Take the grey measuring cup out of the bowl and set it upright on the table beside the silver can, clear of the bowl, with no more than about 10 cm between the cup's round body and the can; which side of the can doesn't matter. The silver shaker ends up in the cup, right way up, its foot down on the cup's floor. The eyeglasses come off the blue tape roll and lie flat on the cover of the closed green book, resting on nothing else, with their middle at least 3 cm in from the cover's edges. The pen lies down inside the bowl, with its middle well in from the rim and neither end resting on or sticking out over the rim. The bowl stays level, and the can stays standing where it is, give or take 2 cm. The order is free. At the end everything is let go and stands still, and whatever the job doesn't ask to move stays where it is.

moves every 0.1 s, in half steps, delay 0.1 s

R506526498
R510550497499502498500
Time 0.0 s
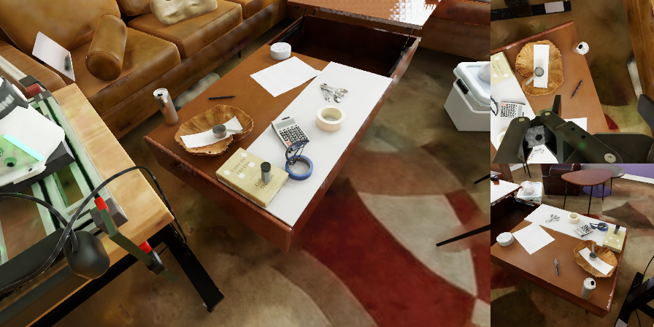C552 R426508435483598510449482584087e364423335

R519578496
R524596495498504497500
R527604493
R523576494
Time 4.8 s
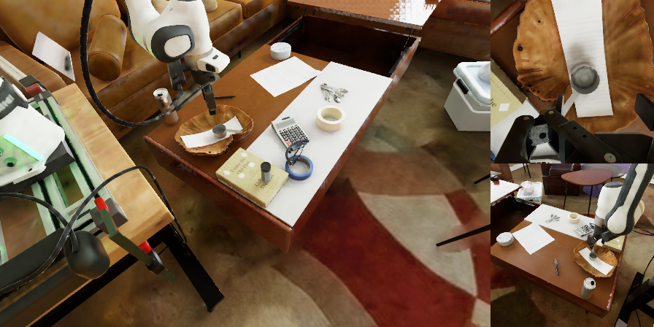C552 R455641426497600500472499596083e425475396

R520536503500504493500
R517528503499502496500
R515522504
R515520504
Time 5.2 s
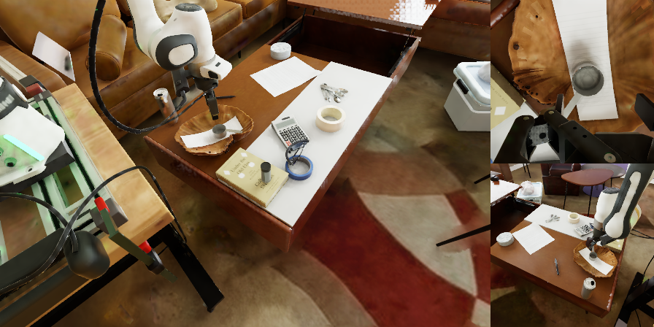C552 R456645426498600500473499596083e426480397

R517520503499502496500
R514522499
R514518499
R513512501
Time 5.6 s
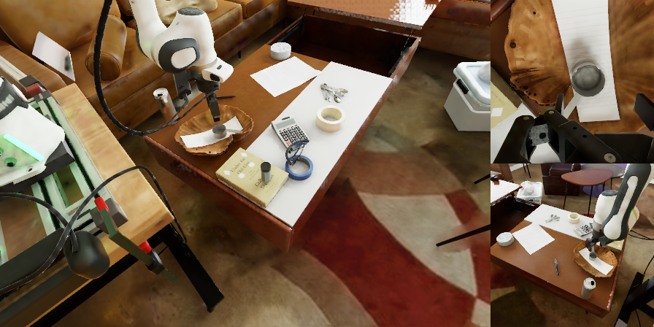C552 R456648426498600500473499596083e427482398

R513508501
R511504502
R510502500
R507500500
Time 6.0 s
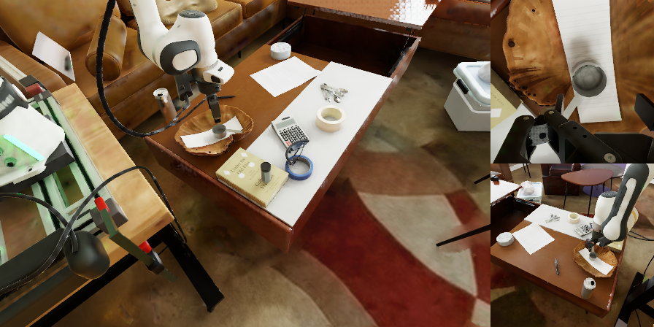C552 R457649426499600500474499596083e427483398

R504500499
hold
hold
hold
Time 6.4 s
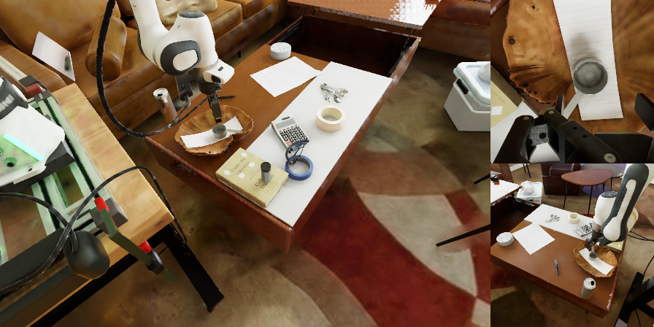C552 R458649426500600500474500596083e427483398

hold
hold
R501520502
R502540503
R501560502
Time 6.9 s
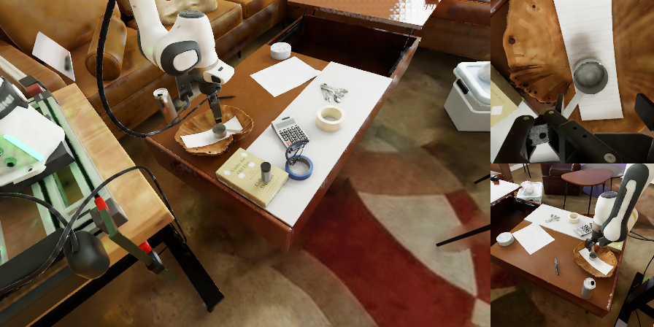C552 R458651426500600500474500596083e427486399

R501570502
R501568502
R502556503
R504544505
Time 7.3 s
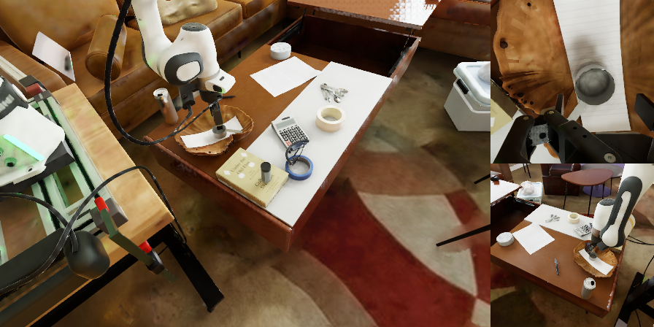C552 R457659425500600499473501596083e428492400

R504534505
R504528505
R502524503
R501520504
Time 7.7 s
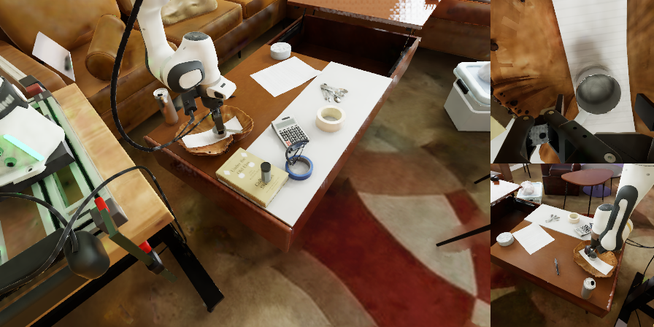C552 R458664425500600499473501596083e428498400

R500520503
R500520503
R498518501
R500512503
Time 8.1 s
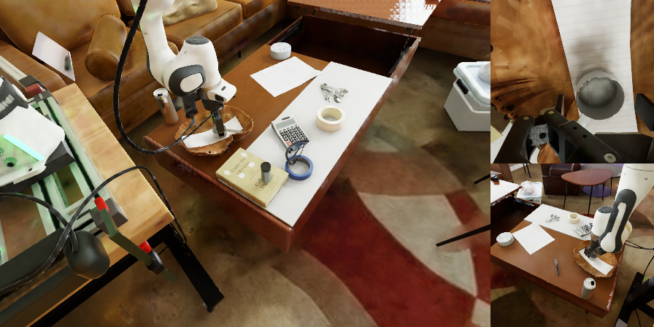C552 R458666425500600499473501596083e428500400

R500508503
R500502503
hold
hold
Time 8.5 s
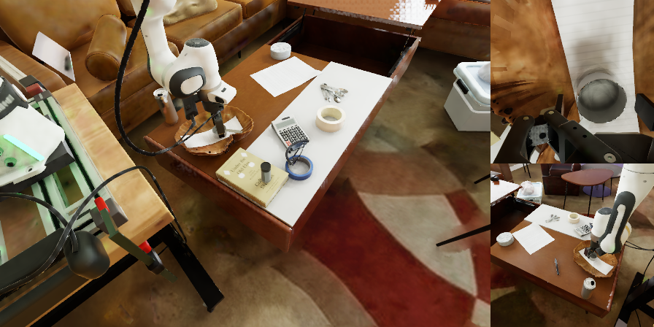C552 R458667425500600500473501596083e428501400

hold
R500500503500502500460
R498500501500502500460
R498500501500502500460
R498500501500500500460
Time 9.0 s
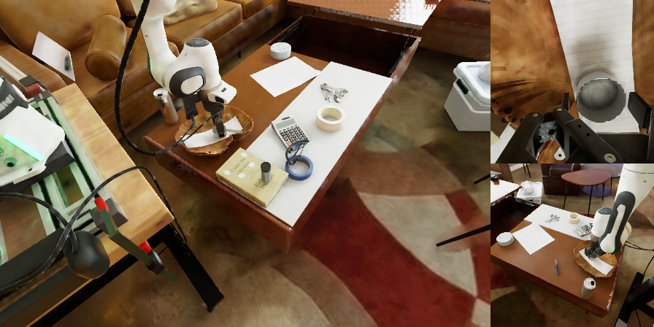C552 R458667426500600500474500597058e428501400

R498500501500500500460
R498500501500500500460
R498500501500500500460
R498500501500500500460
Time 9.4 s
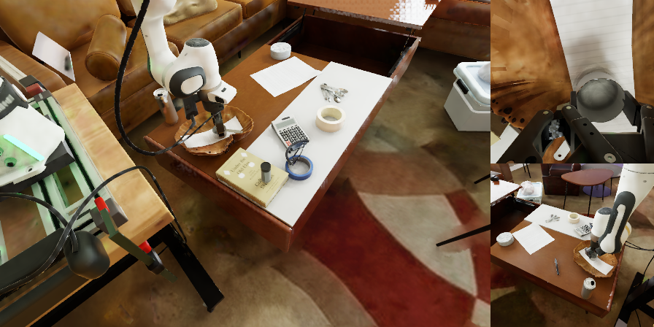C552 R458667426500600500474500597055e428500400

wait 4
R495476496
R493450493
R486408505501496502490
R481366514500492503490
R470364537500488503490
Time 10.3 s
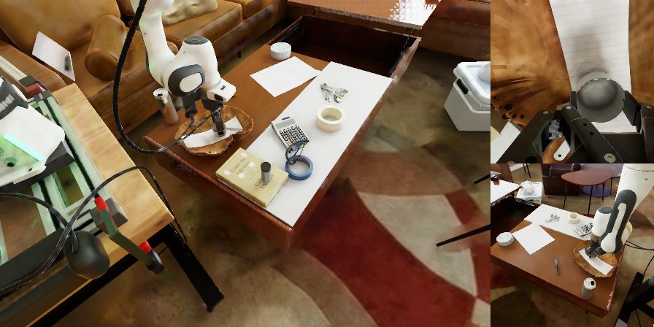C552 R458660428502600501473499596055e426494401

R455376550498486504490
R442400557496484505490
R450432534494488505490
R450456536494490505490
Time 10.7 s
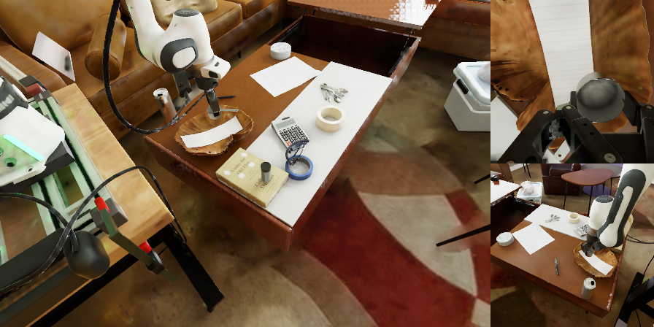C552 R453648438502600502466498594055e421485403

R452472540495490504490
R453480551494488502490
R465482540494490502490
R468482551494490502490
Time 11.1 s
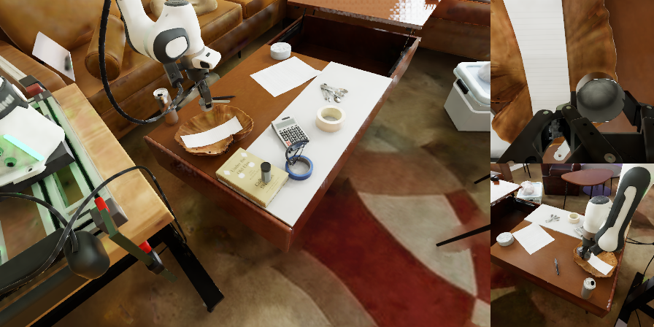C552 R444646447501600502460498591055e415483407

R470484557496488501490
R467486566496486501490
R476488552496490501490
R474502553496490501490
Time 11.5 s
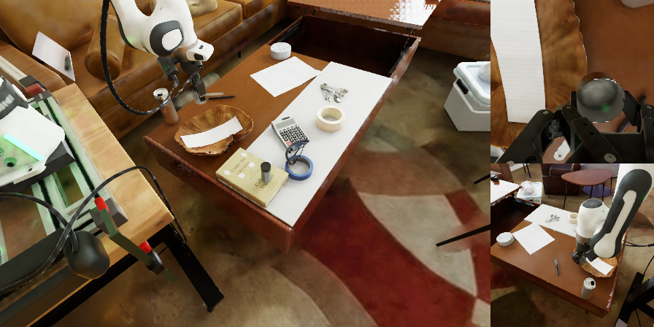C552 R438645457500600502454498589055e409484411

R474514556494490499490
R471526563494488499490
R481524549494490499490
R487546539494490499490
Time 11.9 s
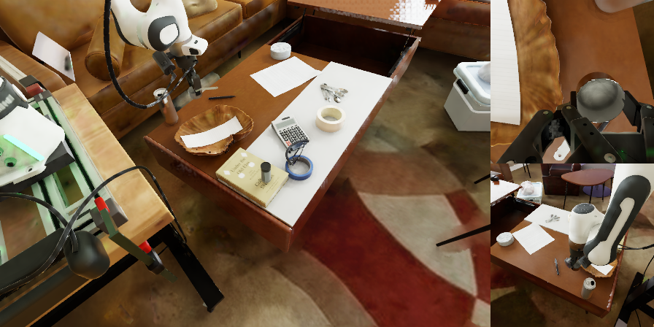C552 R432647465500600502449498586055e405487413

R496566528494490499490
R502580523494490499490
R508586514494488499490
R511580509496488498490
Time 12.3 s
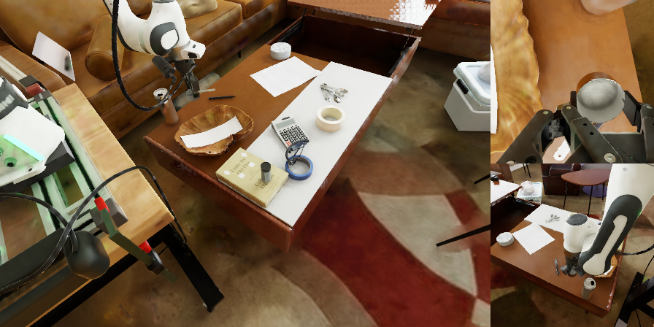C552 R429656469500600501446499584055e403495416

R515568507496490498490
R516554505497492500490
R517540507497492500490
R516532505497492500490
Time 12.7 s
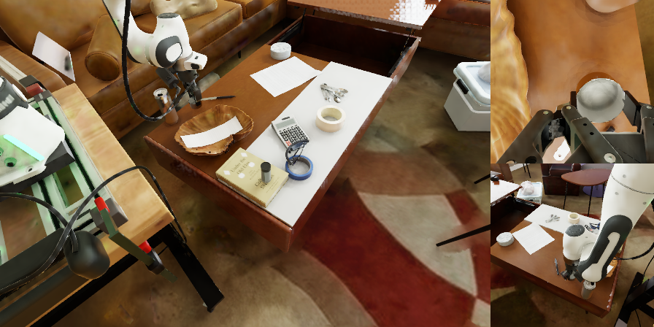C552 R429665469500600501445499584055e403504416

R517520503497494500490
R516516501497494500490
R514516499497494500490
R513512498496494501490
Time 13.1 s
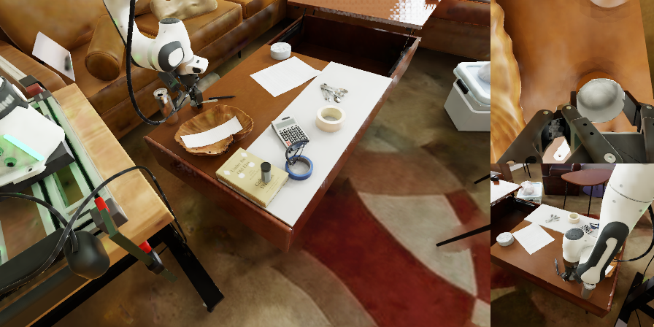C552 R429668470500600502445499583055e403508416

R515512497496494501490
R514512495496494501490
R514510495496494501490
R514510495496494501490
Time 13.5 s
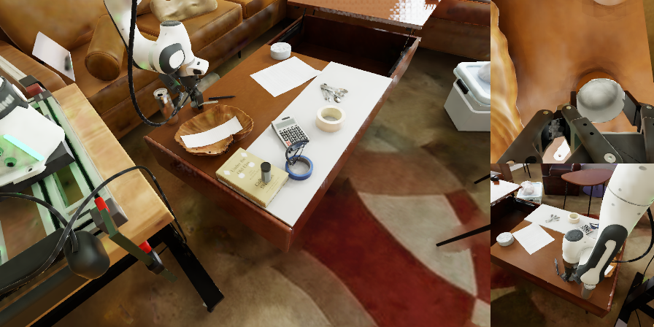C552 R429670470500600502445499583055e403510416

R514506495496494501490
R514506495496494501490
R513506493496494501490
R513506493496494501490
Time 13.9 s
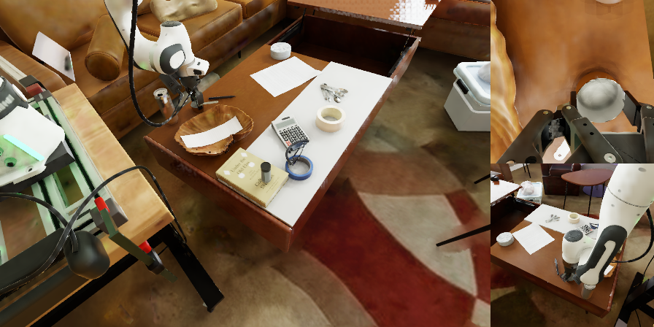C552 R429670471500600502445499583055e403510416

R511506492496494501490
R511506492496494501490
R511506492497494500490
R511504492
R507504493
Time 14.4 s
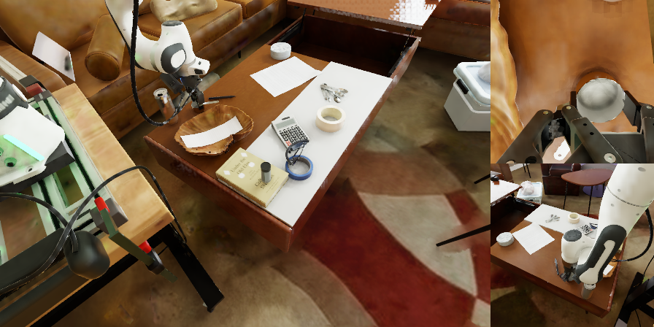C552 R430670471500600501443500582055e403511416

R505504494
R503504493
R503504493
R501504494
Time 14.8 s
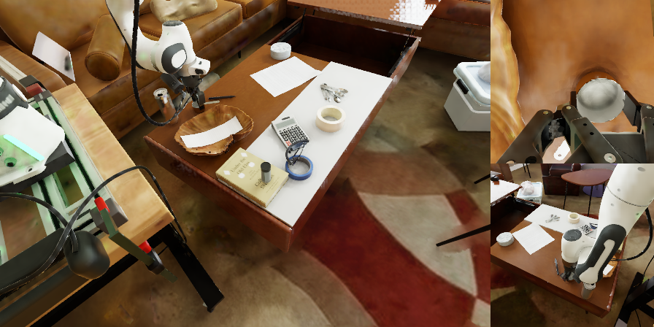C552 R431670471500600501442500582055e403511416

R501504494
R501504494498500501519
R501504494498500501519
R501504494498500501519
R500502497500500500512
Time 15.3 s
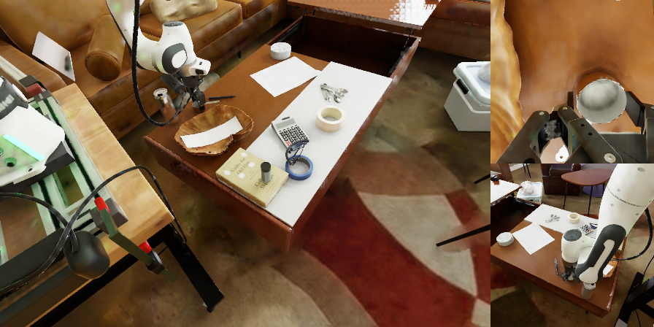C552 R431671469500600500442500582070e404511416

R500496503
R499492508
R499492508
R496492505
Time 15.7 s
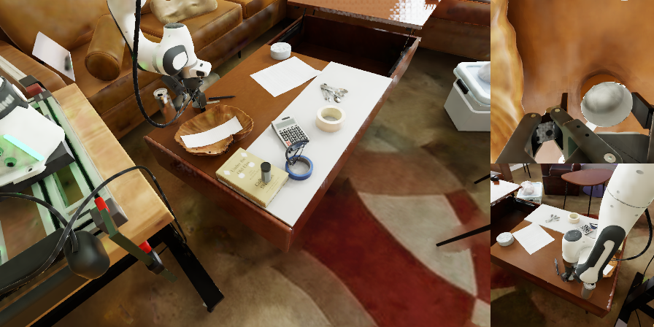C552 R431672470500600500442500582073e404512416

R497494502
R496494501
R496494501
R496494501
R497494500
R496496498
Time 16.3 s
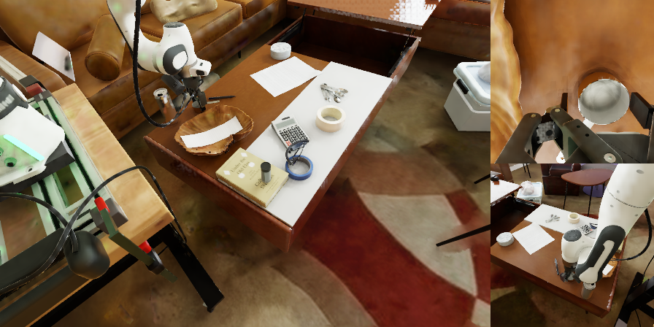C552 R431671470500600500442500581073e404512416

R498496497
R496498495
R498498494
R498498494
R498498497
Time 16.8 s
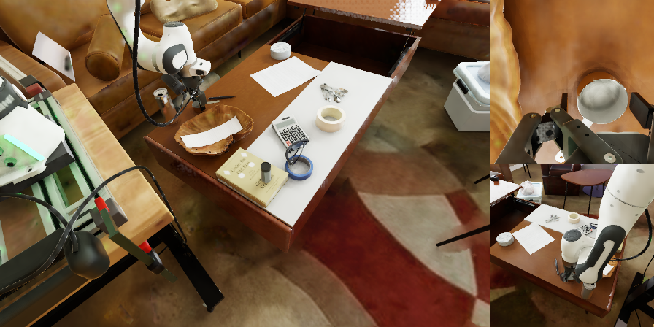C552 R431671470500600500442500581073e404511416

hold
hold
hold
hold
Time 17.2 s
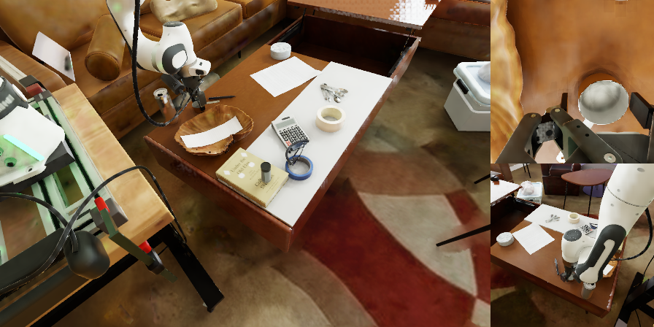C552 R431671470500600500442500581073e404510416

R498478497
R497454492
R501412492
R504376492500496500500
R530364473500492500500
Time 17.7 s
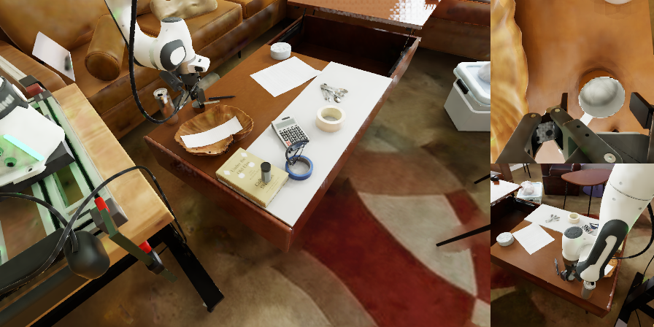C552 R431661470500600501442500581073e405501415

R556366452498490501500
R575402430498488501500
R586440418498488501500
R583470417498488501500
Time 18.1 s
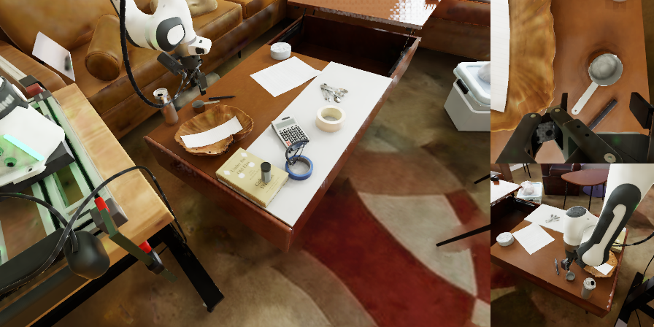C552 R440647464501600500439500579073e408489412

R555490443498490501500
R551500455501490502500
R552502462503490500500
R563504457503488500500
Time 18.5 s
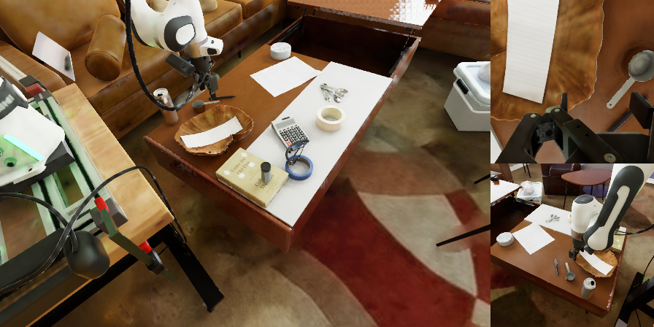C552 R449646454500600499436501577073e416485407

R554502468503490500500
R560502464503490500500
R566502462504488499500
R573504454504488499500
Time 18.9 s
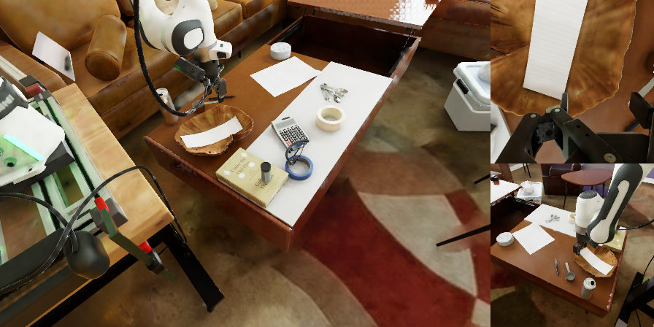C552 R457646447500600498434501575073e421485403

R558504468504490499500
R563504464504490499500
R565506463504488499500
R573506457504488499500
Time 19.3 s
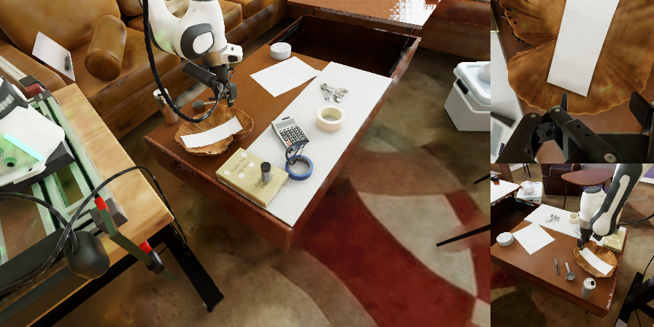C552 R467646438500600498430501572073e428485398

R560506471504490499500
R568508468504490499500
R573510467504488499500
R582510463503488498500
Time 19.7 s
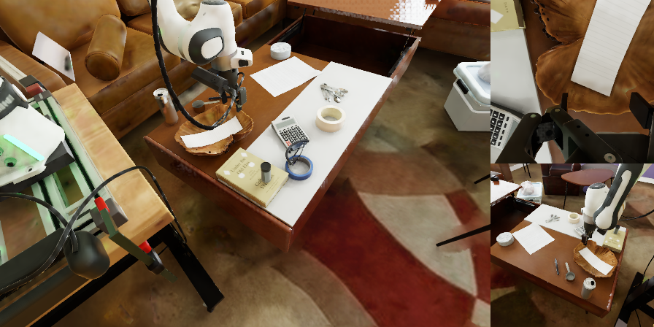C552 R474646432500600499428500569073e432485393

R567512473502490499500
R572516470503490500500
R574518466501488502500
R584522459501488502500
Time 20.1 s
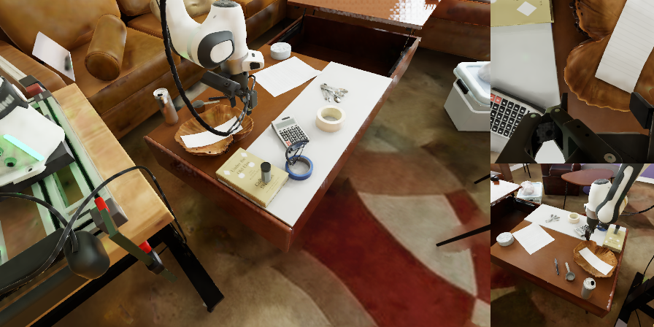C552 R483645425500600500425501566073e437485387

R569522469501490502500
R574524466501490502500
R576524465501490502500
R584524459500490500500
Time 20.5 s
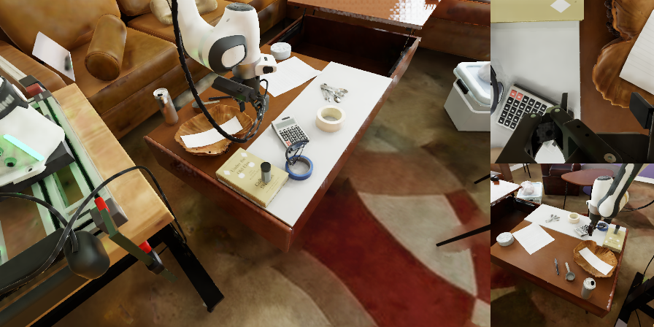C552 R493645417500600499422500563073e442487381

R571524468502492499500
R573524464502490499500
R576526462501490502500
R586526455501490502500
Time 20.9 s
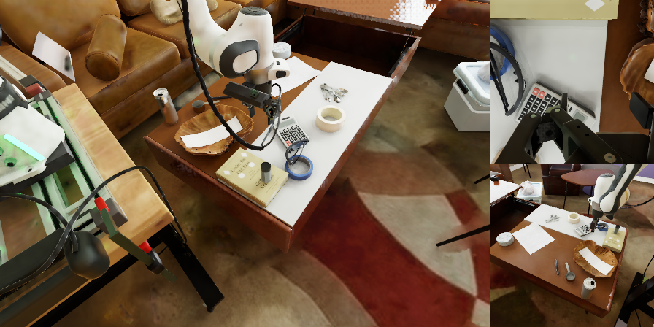C552 R500646411500600500420501561073e445489376

R573524467501492502500
R577524464502492499500
R578524461500492500500
R579526460500490500500
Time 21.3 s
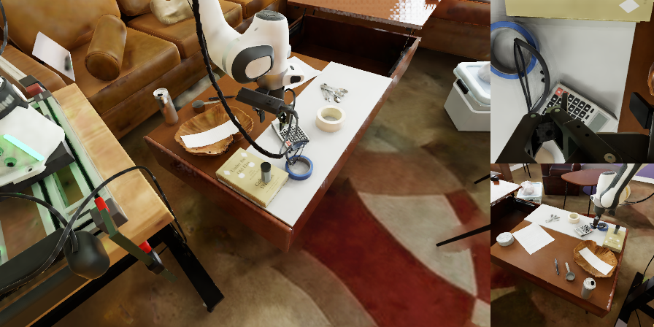C552 R509646404500600499419500558073e448491370

R573524467501492502500
R568524471503492500500
R560524474503494500500
R554524478
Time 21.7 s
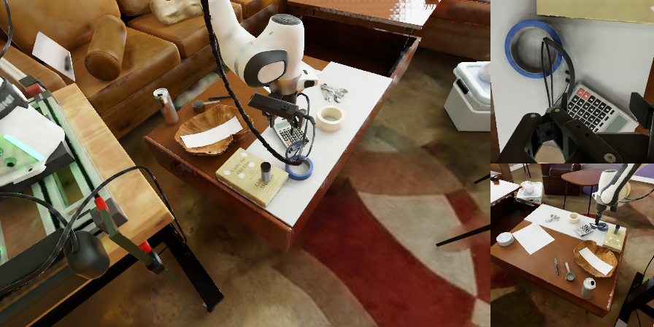C552 R517647398500600500417500556073e450495366

R548524480
R544522485
R537522490
R533520491500496500500
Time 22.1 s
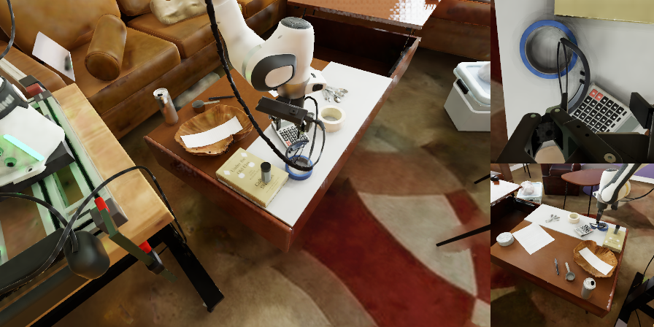C552 R521647395500600500417500555073e451497363

R533520491
R532520489
R533520488
R530520490
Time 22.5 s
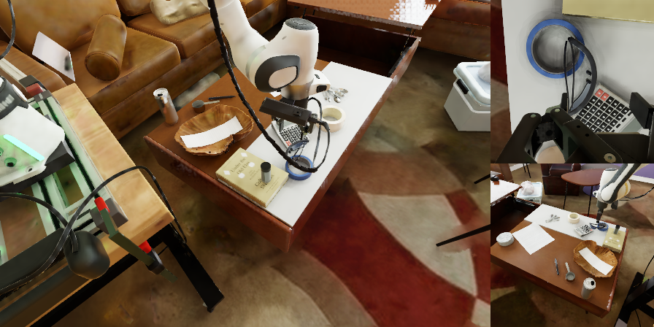C552 R523647394500600500416500555073e451498363

R527520493
R522518496
R519518499
R516518498
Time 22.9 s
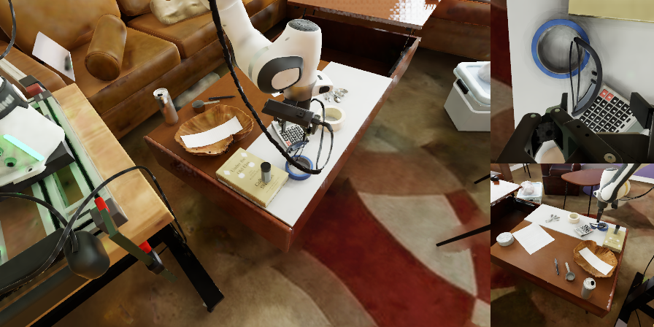C552 R524647394500600500416500555073e451499362

R516516498
R518514497
R519508499
R516502501
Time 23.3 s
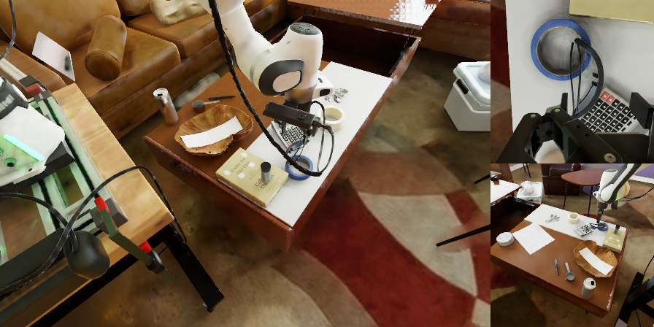C552 R525650393499600500416499554073e452501362

R510498503
R504496505
R500496503
R496496501
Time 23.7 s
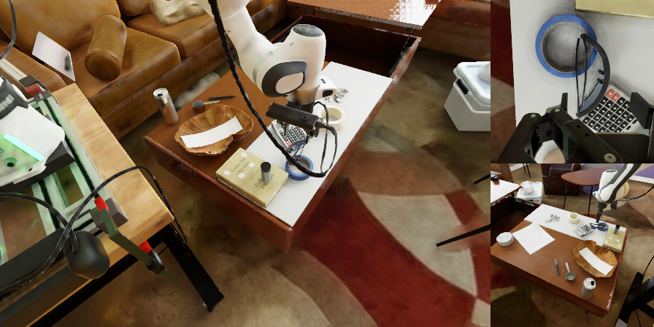C552 R527650394500600500416500554073e452503361

R496498498
R496498498
R496498498
R496498498
R496498498
R496498498
R496498498
R496498498
R496498498
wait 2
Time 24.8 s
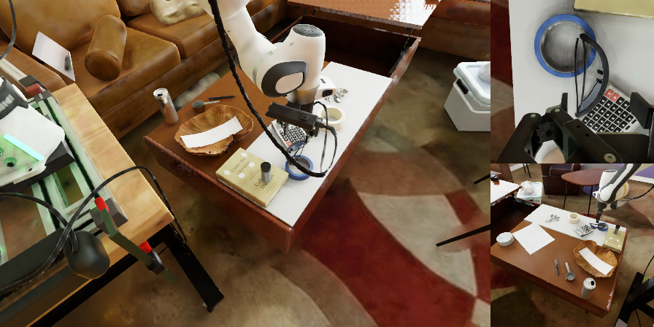C552 R526650394499600500416499554073e452503361

R500496500
R502496499
R502496499
R502518496
R501540494
R501558494500502500500
R502570496
R510564500
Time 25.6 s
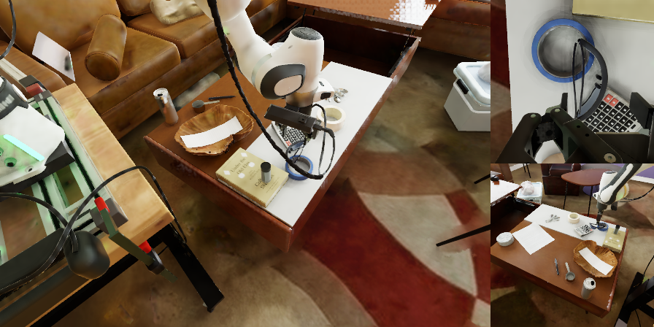C552 R524653392498600499416499554073e452505361

R515560504
R519552506
R522542506
R519540506
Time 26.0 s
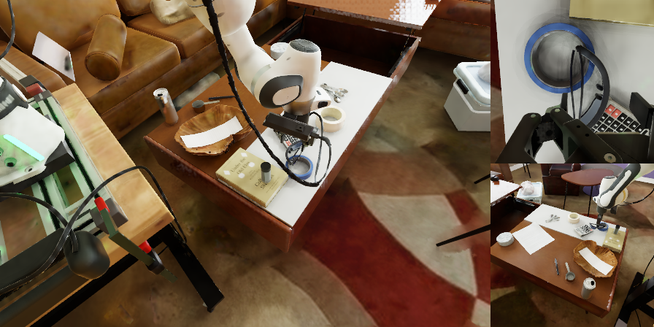C552 R524659392498600500416499555073e451510361

R516538505
R516534505
R514534505
R514534505
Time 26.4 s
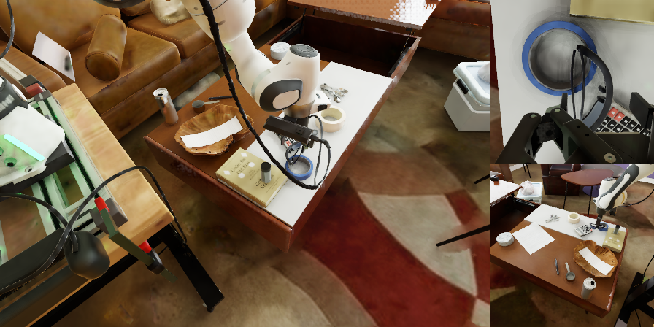C552 R524661392498600500416499555073e451513361

R512532503
R512530503
R514528502
R514526502
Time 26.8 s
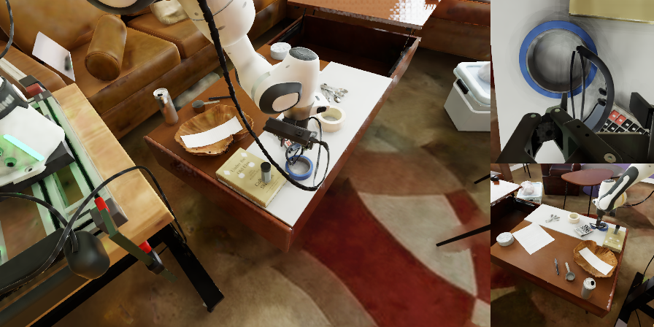C552 R524663392498600500416499555073e451514361

R514524502
R512522503
R512520503
R512520503
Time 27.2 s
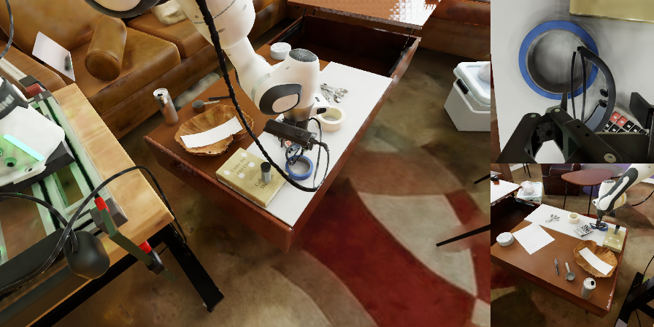C552 R524664392498600500416499555073e451516361

R512516503
R512512503
R512504503
R510498503
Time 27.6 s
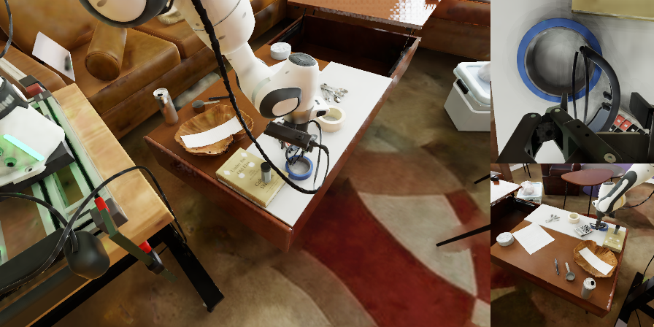C552 R525667392500600500416500554073e450519361

R504496502
R498496501
R496496501
R494498499
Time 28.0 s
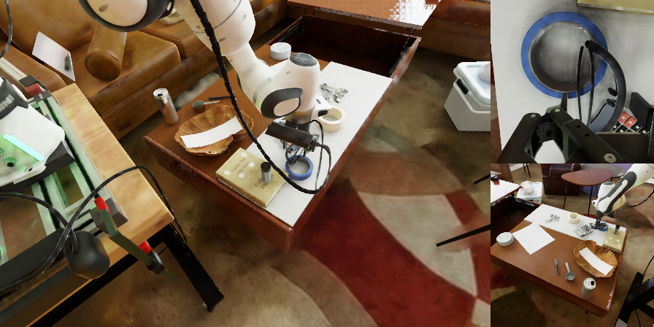C552 R526666393500600500416500555073e450520361

R494498499
R494498499
R496498498
R496496498
